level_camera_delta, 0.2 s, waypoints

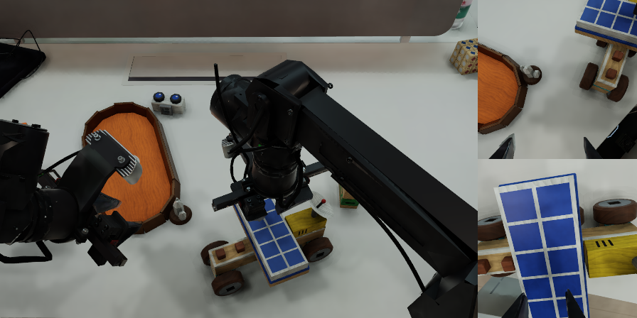R 35 549 324, -1 100 2, 93 0 36, 27. L -162 494 287, 43 78 46, 71 2 -71, 48. Camera 698, -1 79 61, 100 2 0

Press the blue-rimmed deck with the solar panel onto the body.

R501501497498500500499 L500500500500500500499
